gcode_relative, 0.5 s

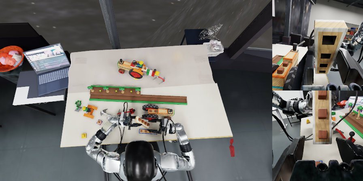R 191 -66 153, 15 99 -5, 97 -15 -17, 53. L 208 -11 204, -9 -96 28, -97 14 18, 31. Camera 77 4 1031, 37 1 -93, -3 -100 -2

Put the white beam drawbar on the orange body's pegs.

T1 G91 G1 X1.8 Y8.8 Z-0.9 A0.2 B0.4 C0.1 S17.8
T2 G91 G1 X-0.4 Y-0.3 Z0.1 A0.0 B0.0 C0.0 S17.4
